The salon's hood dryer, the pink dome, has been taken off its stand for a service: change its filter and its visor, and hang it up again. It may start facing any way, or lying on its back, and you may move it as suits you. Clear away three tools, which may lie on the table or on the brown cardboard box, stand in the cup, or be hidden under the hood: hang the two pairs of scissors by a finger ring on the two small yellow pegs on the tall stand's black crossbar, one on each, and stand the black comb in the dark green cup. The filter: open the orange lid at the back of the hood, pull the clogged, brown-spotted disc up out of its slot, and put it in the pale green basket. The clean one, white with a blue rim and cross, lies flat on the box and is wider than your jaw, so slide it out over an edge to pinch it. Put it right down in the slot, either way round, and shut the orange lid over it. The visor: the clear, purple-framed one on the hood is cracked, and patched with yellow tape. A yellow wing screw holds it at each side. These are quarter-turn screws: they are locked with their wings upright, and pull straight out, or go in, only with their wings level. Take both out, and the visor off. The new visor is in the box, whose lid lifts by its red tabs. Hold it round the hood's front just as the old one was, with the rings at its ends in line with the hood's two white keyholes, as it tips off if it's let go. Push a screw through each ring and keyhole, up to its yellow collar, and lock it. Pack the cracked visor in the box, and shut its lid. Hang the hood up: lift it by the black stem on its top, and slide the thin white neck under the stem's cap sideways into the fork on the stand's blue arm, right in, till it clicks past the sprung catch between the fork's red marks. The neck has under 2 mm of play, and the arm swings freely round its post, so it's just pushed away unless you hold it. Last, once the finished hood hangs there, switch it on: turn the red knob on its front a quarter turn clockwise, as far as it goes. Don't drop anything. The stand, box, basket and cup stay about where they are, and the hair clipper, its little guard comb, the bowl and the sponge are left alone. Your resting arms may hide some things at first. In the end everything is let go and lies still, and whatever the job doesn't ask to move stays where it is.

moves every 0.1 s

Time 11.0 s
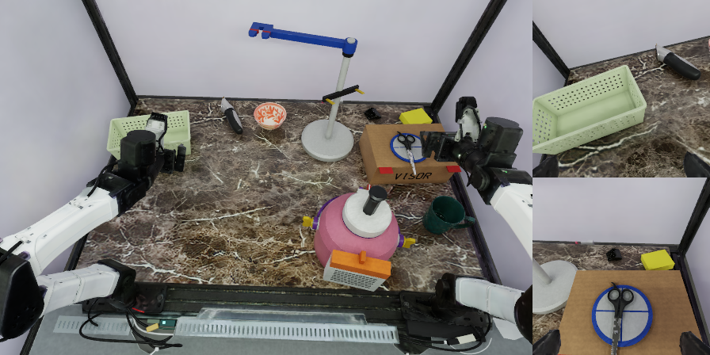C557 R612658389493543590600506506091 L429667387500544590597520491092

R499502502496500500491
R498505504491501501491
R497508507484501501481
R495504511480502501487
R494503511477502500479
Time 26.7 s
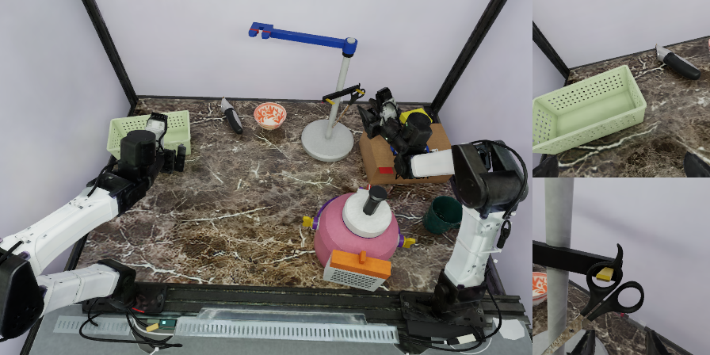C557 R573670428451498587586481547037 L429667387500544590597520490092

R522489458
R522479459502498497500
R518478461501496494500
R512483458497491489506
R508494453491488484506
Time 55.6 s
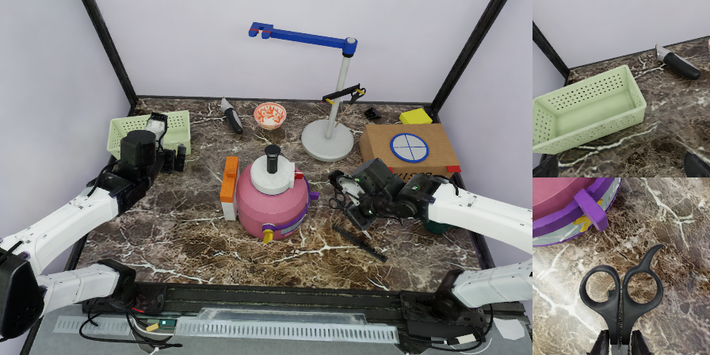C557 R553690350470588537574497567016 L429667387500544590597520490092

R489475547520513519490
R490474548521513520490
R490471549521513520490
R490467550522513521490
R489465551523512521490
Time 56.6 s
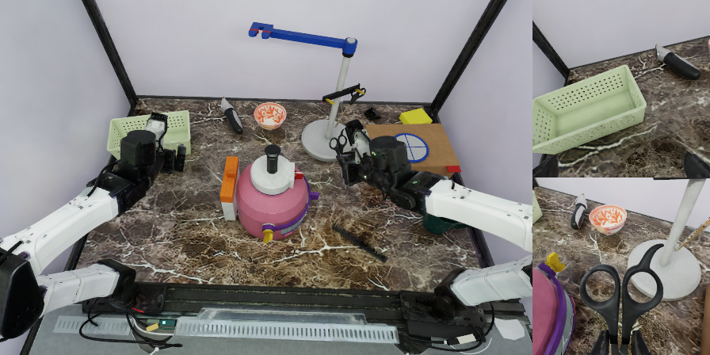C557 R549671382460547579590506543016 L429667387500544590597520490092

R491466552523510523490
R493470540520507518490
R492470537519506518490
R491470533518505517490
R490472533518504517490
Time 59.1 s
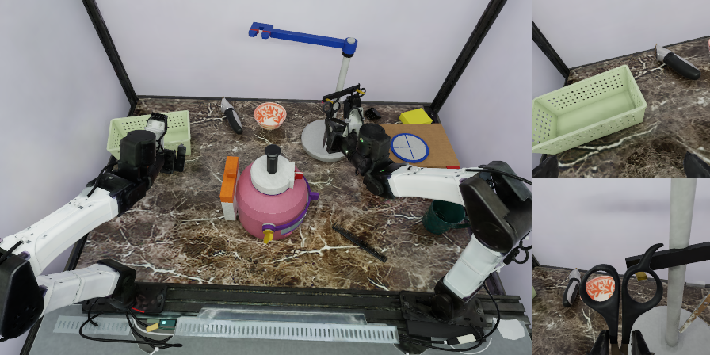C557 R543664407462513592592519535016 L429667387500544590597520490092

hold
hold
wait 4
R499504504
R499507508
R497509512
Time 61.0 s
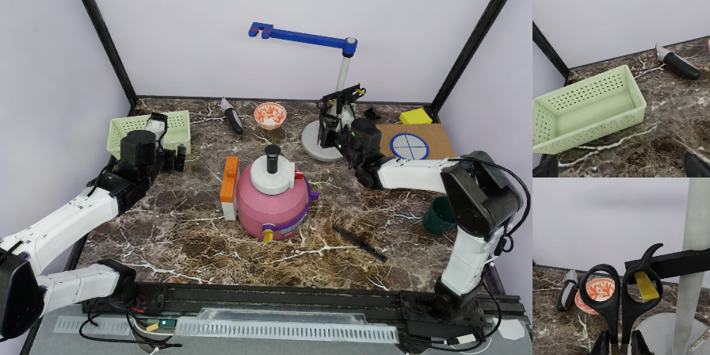C557 R540668415462514591592519536016 L429667387500544590597520490092

R499499502
R500499502
R500499502
R500499502
hold
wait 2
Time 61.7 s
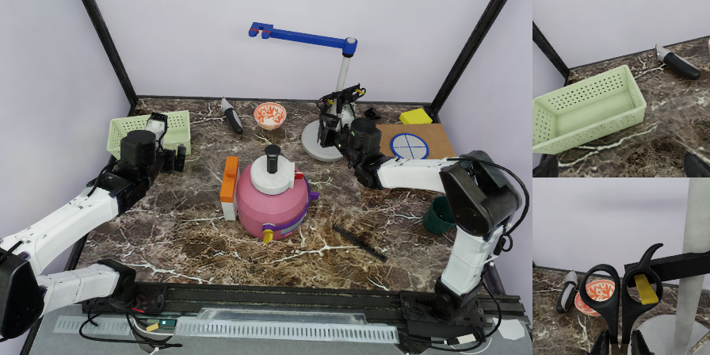C557 R540668415462513591592519536016 L429667387500544590597520490092

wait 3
R500501500
R501503499
R501503499
R501503499
R500504499499500500522
R500504499499500500522
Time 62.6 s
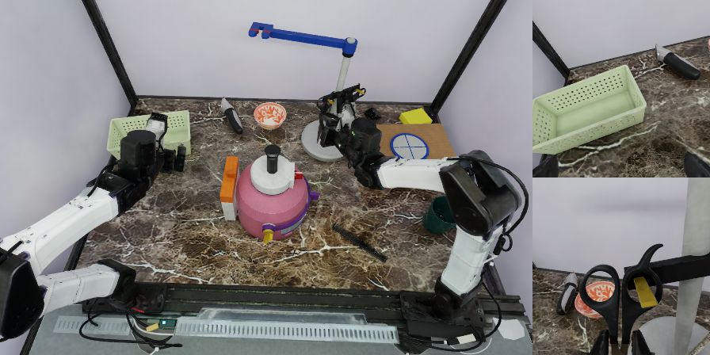C557 R540667415462512592591519536026 L429667387500544590597520490092

R500505499499500500520
R501505499
R501507499
R501507498
R506504488
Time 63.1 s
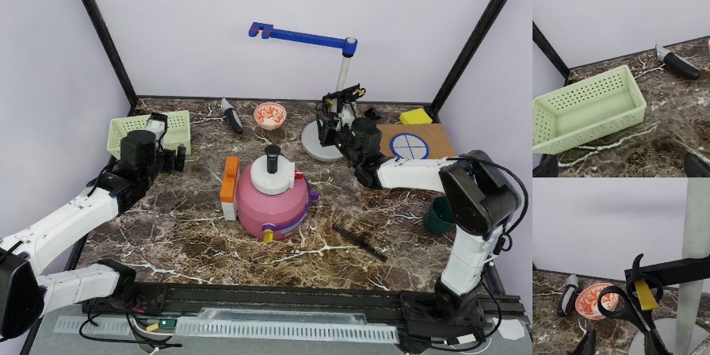C557 R540667415462511592591519536036 L429667387500544590597520490092

R511501477
R516497465
R519482458
R520472457500499499500
R518476456497498495500
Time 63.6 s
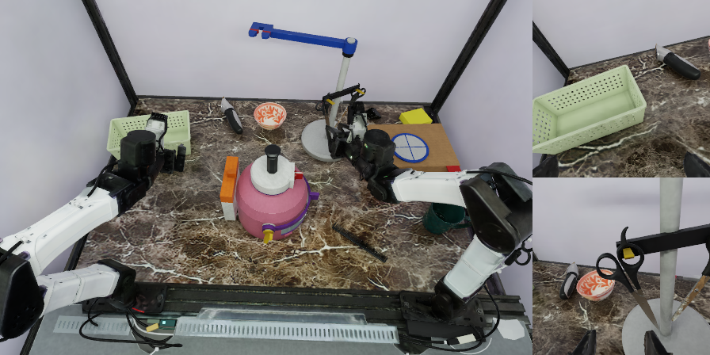C557 R546666404461514591591519536036 L429667387500544590597520490092

R518490454492496489500
R519507452487495483500
R517518458486495482500
R517526457484494480505
R517531454483493480505
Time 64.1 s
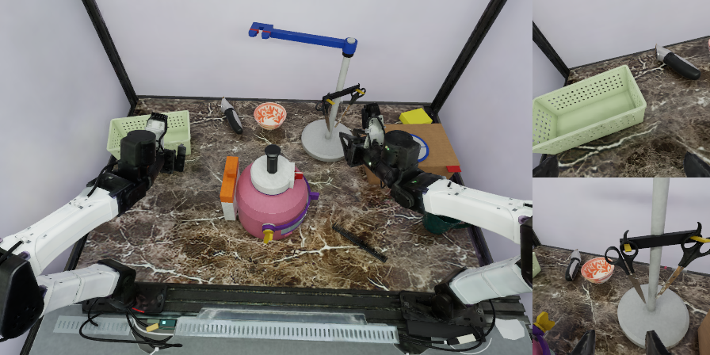C557 R553661391461525588592511538039 L429667387500544590597520490092

R517532453483492481500
R519530450483491481500
R520530450483491481500
R520532450483491481500
R521534448483491481505
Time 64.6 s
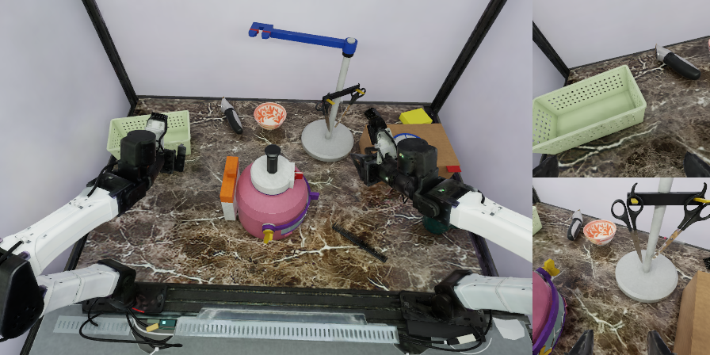C557 R559664376460544580590502544041 L429667387500544590597520490092

R522535446482490482505
R523535445482490482500
R524535445482490482500
R525535444482490482500
R526536443481489482500
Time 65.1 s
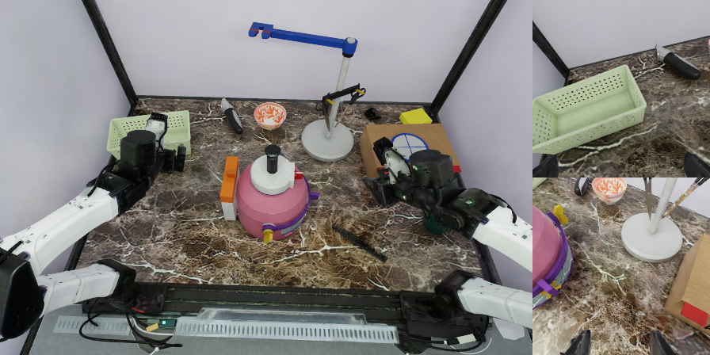C557 R566669360460560569585496552044 L429667387500544590597520490092

R526536443481489482500
R527535442481489483500
R527534443481489483500
R527534443480488484500
R527534443480488483500
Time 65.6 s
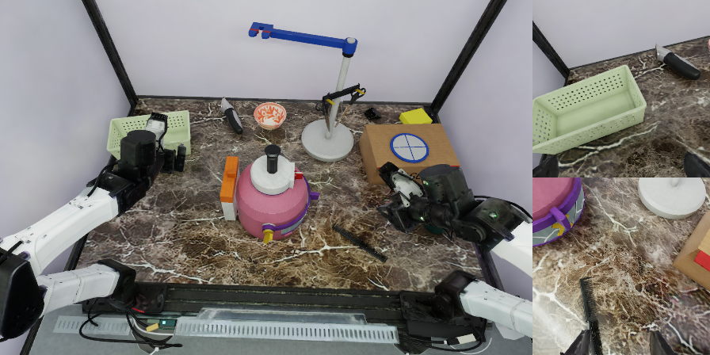C557 R573676344463576554578494562044 L429667387500544590597520490092

R525533446481488484500
R525535447480488484500
R524535449480488485500
R520532456481490486500
R517533462482490487500
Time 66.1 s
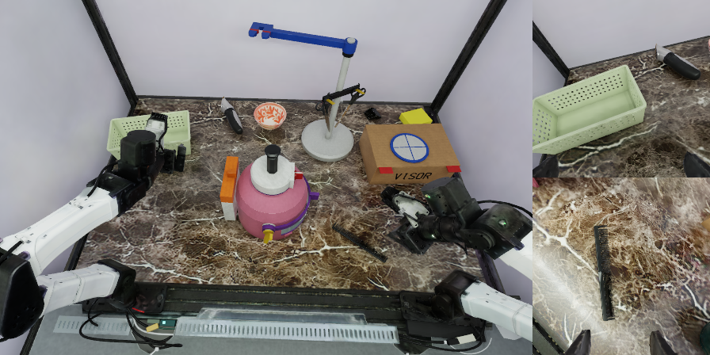C557 R579683331468587537570496571044 L429667387500544590597520490092

R513532468483491488500
R511531473485492490500
R508528479488494492500
R505523484491495494500
R504520487494497496500
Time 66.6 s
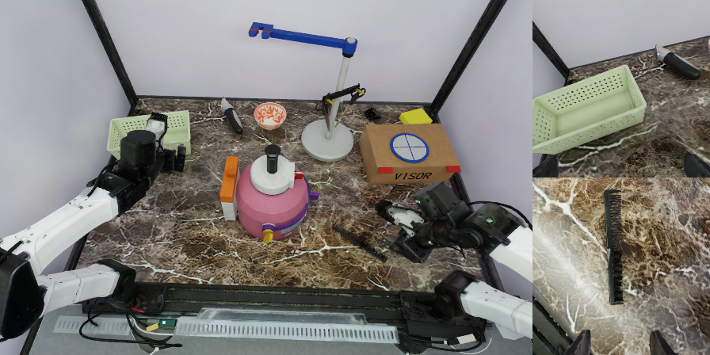C557 R580691327472593526566499575044 L429667387500544590597520490092

R502518490495497497500
R501517492496497498500
R500515493497498498500
R500516494497498498500
R500513493497498498500
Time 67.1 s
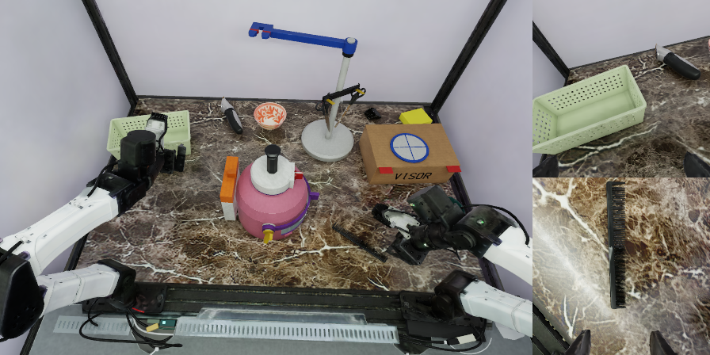C557 R580695327473593524565499576044 L429667387500544590597520490092

R502511493497498498500
R502508493497499498500
R503507492497499498500
R504508491496499497500
R504508491496499497500
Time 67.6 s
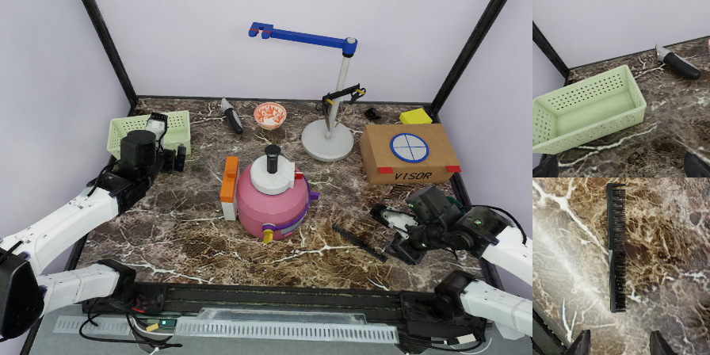C557 R579696327472593524565499576044 L429667387500544590597520490092

R504507491496499497500
R504505493497499498500
R504503495
R504502496
R503501497
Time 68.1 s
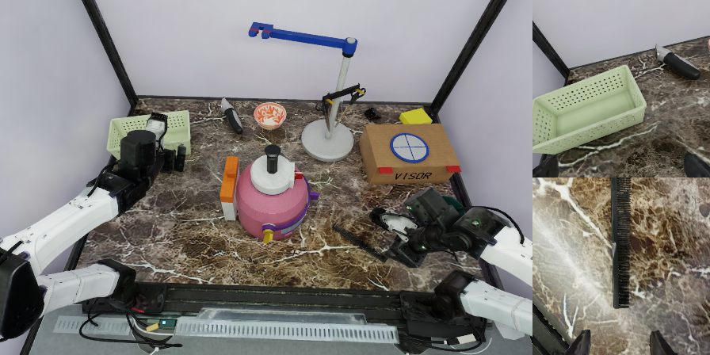C557 R580697325474594522564500577044 L429667387500544590597520490092

R502500498
hold
hold
hold
hold
hold
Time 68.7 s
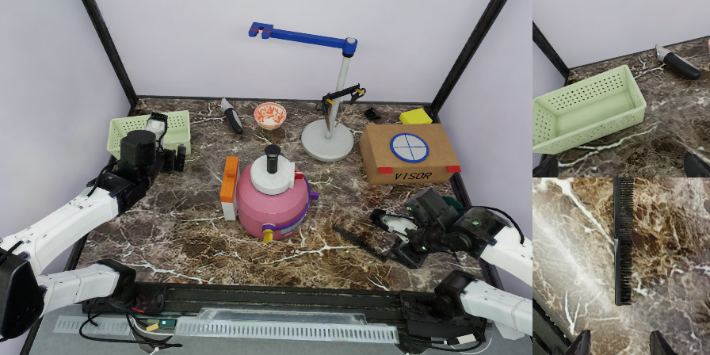C557 R580697324474594520564501577044 L429667387500544590597520490092

R497510503501499500500
R495521506501498500500
R492529509
R489530514502497502500
R486524517504498504500
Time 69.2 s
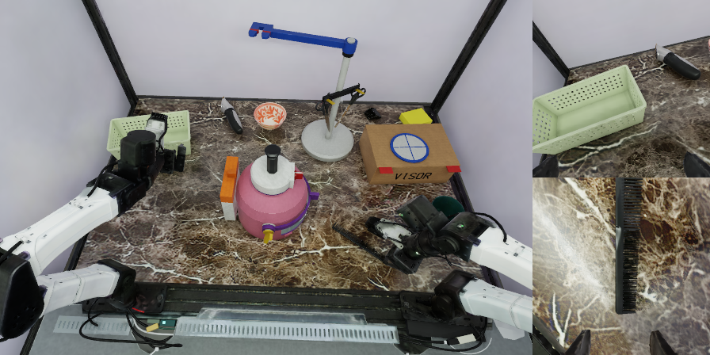C557 R581706323477596516562502578044 L429667387500544590597520490092

R484518517505499505500
R484511517506500505500
R485508515506501505500
R487505514505501504500
R490505511505501503500
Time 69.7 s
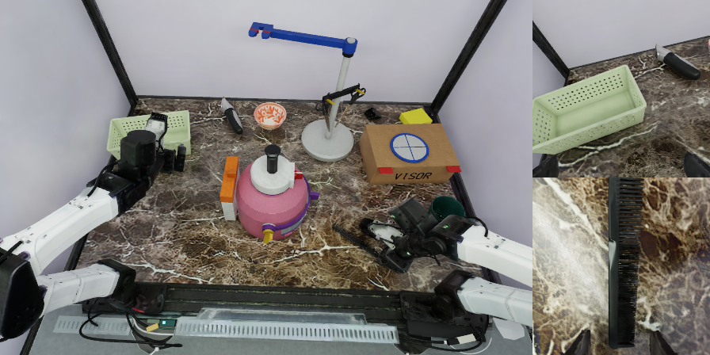C557 R578714326476596517562502579044 L429667387500544590597520490092

R491504510504501503500
R492504509504501503500
R492504508503502502500
R492504508503502502500
R493502507503502502500
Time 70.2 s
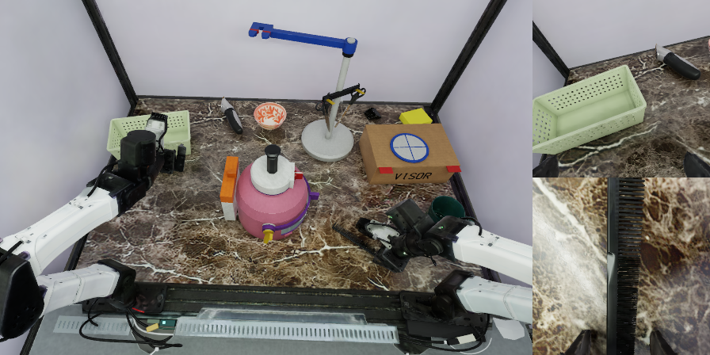C557 R577715328474595518561502579044 L429667387500544590597520490092

R495502506502502501500
R497502504
R498503503
R499502503502502500469
R499502503502502500469
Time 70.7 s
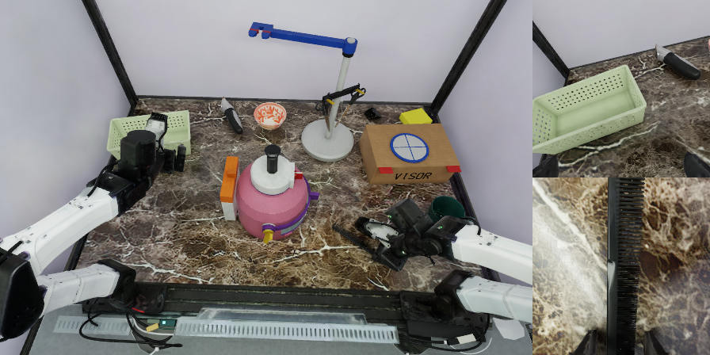C557 R576715329473594519561502579035 L429667387500544590597520490092

R499502503501502500479
R501503502501502499493
R501502502501502499493
R500501502501501500493
R499488504502501500490
R498473505503501500490
R498461505
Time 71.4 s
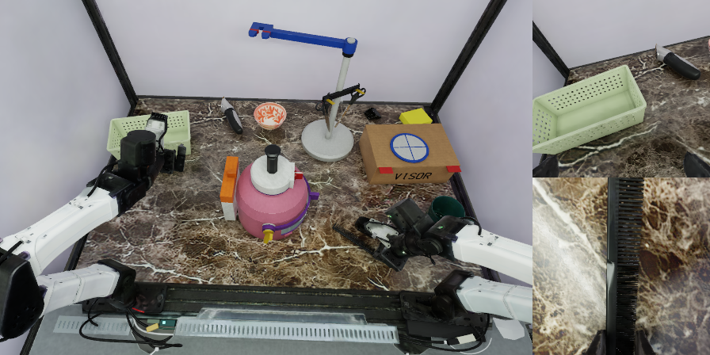C557 R576715328473594519562502579021 L429667387500544590597520490092

R498451505503501501504
R499455503501501501500
R503466497498501499490
R505480495497501498490
R504487497498501498490
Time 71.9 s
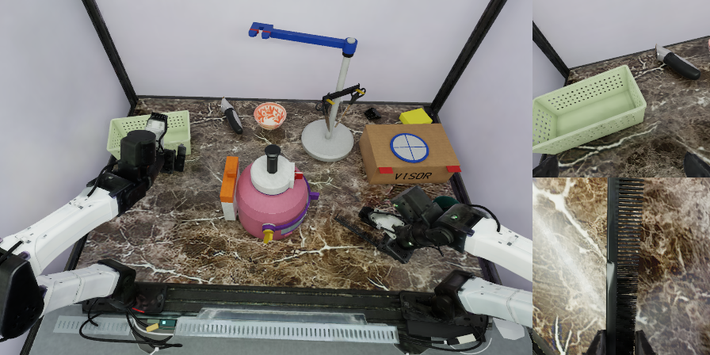C557 R576703329473594519561501579021 L429667387500544590597520490092

R502489500500502499504
R499488503
R498488505502501501490
R496487505503501502490
R496489505503501502490
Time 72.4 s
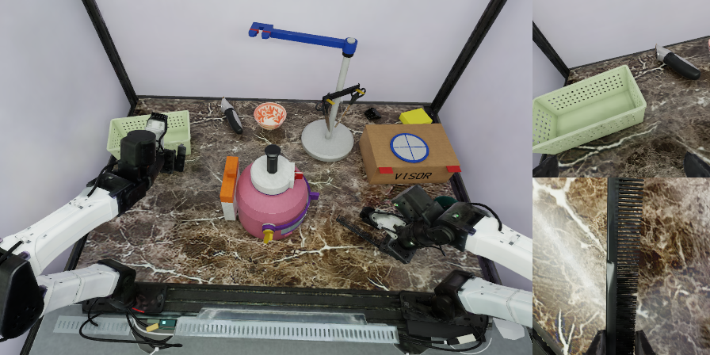C557 R576702328474595518562502579021 L429667387500544590597520490092

R498493503502501501504
R500497501
R500499500500500500490
hold
R500500501500500500504
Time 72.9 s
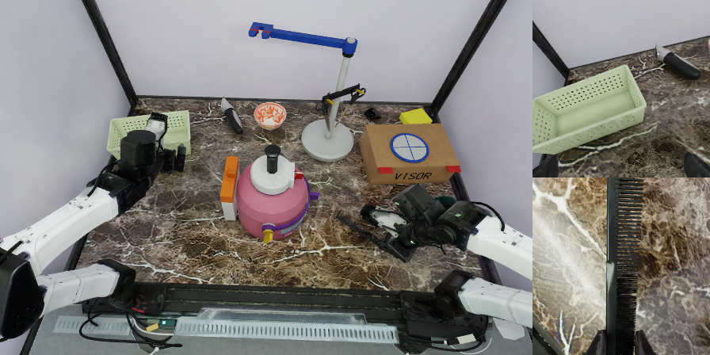C557 R576700329474594520563501578021 L429667387500544590597520490092

hold
R509492504503499497490
R518485507505498493490
R534474511508497487504
R547467514511496481500
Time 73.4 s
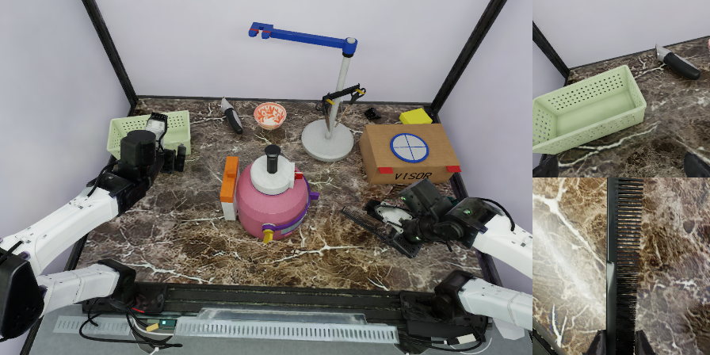C557 R580694332478594526563494577021 L429667387500544590597520490092

R557464513510495475490
R561463510509494471490
R563464507507493469504
R564464506505494468500
R564464504502494467490
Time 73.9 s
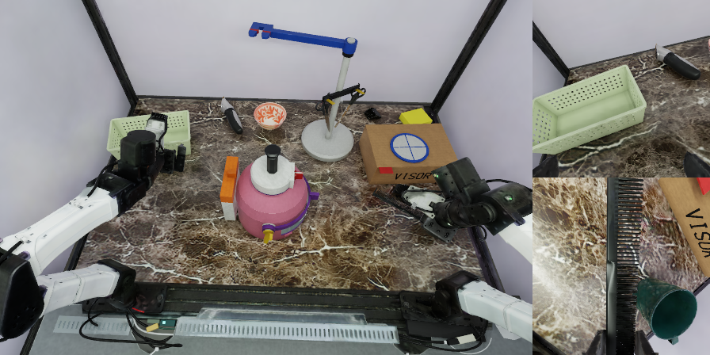C557 R598679337501593538558468575021 L429667387500544590597520490092

R563463504500495466490
R560464503497495466504
R559465503495496466500
R557467503491496466490
R556467503489497466490
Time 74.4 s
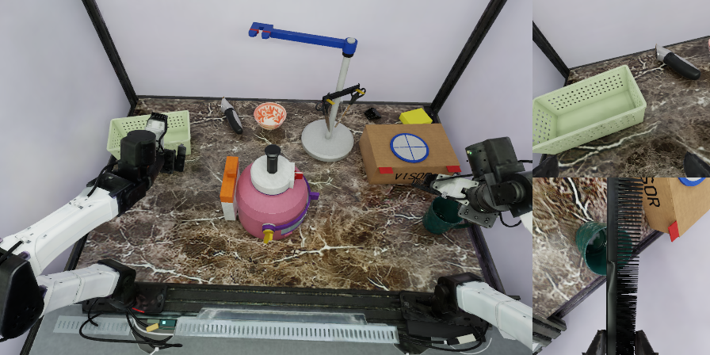C557 R620662340535585540541448575021 L429667387500544590597520490092

R553469503486497468504
R550471503483497469500
R545477502480496472490
R539482501479495475490
R529489499481495481504
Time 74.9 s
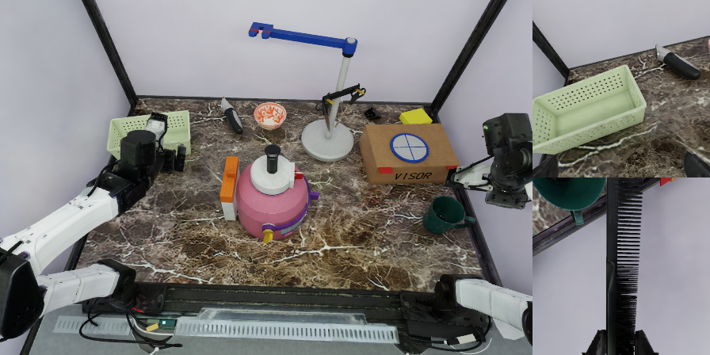C557 R635653342557577527526451583021 L429667387500544590597520490092

R523494498480494484500
R520497498479493486490
R517502498479493489490
R514505497480493491504
R509507497485495493500
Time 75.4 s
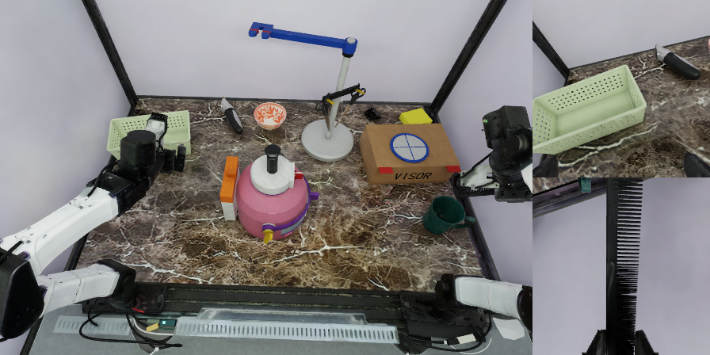C557 R640652343564575516514468594021 L429667387500544590597520490092

R506507497489497494490
R504509497492498495490
R504512497493499496504
R503515497493499496500
R503515497493499496490
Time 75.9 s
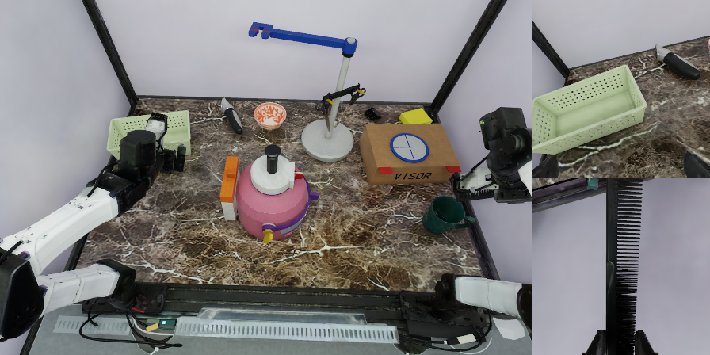C557 R641654343565574514512471595021 L429667387500544590597520490092

R503511498494499497490
R503508499496499497504
R504506499496499497500
R504506499496499497490
R504507499496499497490
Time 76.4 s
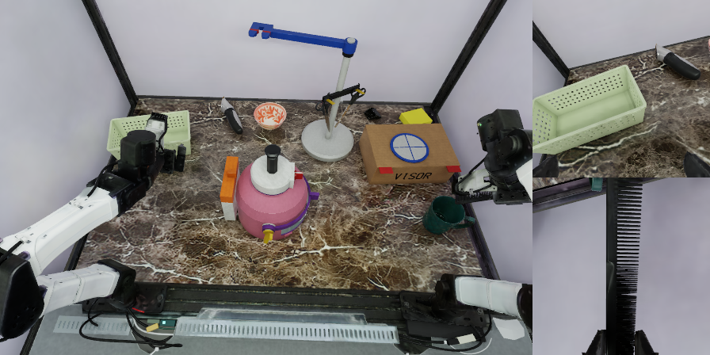C557 R640655342566574513512473596021 L429667387500544590597520490092

R503506499496500497504
R503504500498500498500
R502501500499500498490
hold
R500500500499500500504
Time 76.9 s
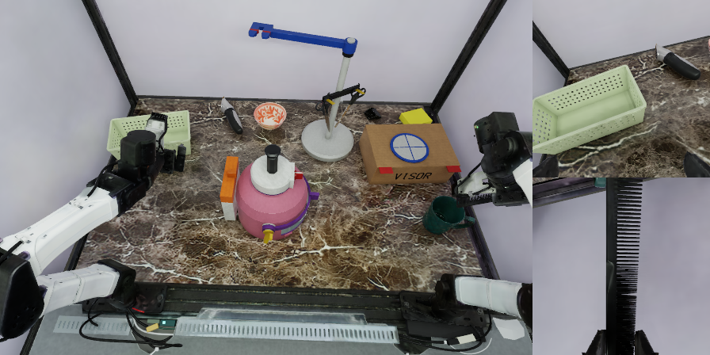C557 R641656342567573511511475596021 L429667387500544590597520490092

hold
R500500500500500500490
hold
R500499499500500500504
hold
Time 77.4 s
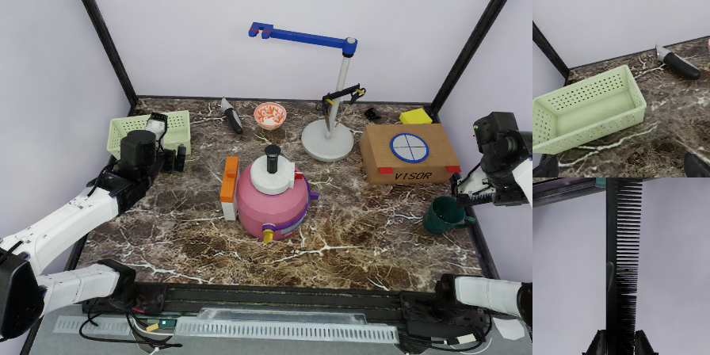C557 R641657342567573511511476596021 L429667387500544590597520490092

R498508500501500500490
R496517500
R494527501502500500504
R492531503
R492532506505501501490
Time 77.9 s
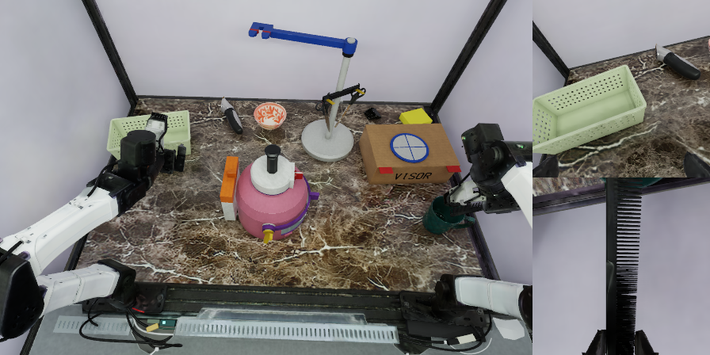C557 R640666342567573509509480598021 L429667387500544590597520490092

R492531508505502501490
R494521508505502501490
R494520508505503500504
R495519508504503500500
R495522506503502500490
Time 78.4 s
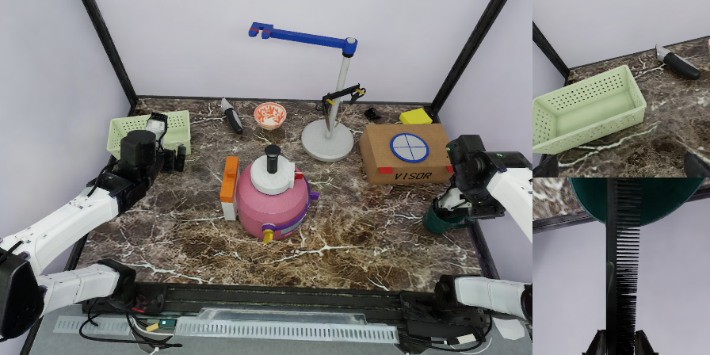C557 R638674343567573510509479597021 L429667387500544590597520490092

R496518504503502500490
R497514504504502500490
R497511504504502500504
R497511504503502500500
R497511503502502501490
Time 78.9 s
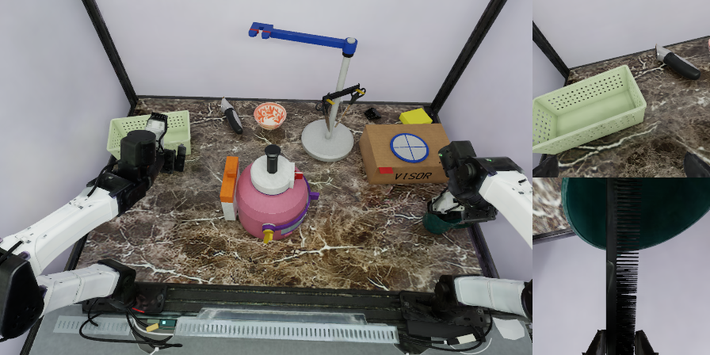C557 R637679344567573510509478597021 L429667387500544590597520490092

R497511502
R497511502
R497510501502501500504
R497508501
R498505501502501500490
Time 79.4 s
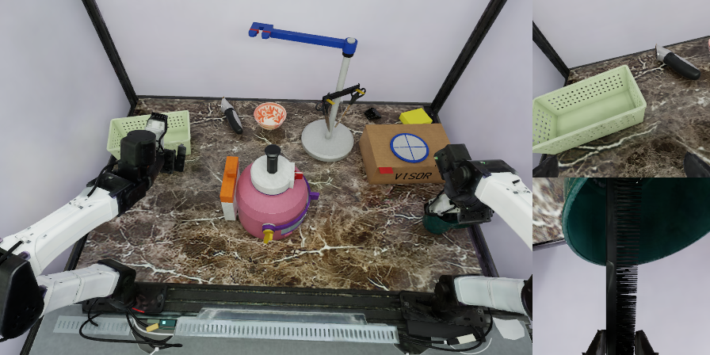C557 R636682344567573511509478597021 L429667387500544590597520490092

R499503501
hold
R500502500501502500504
hold
R500501499500501500490
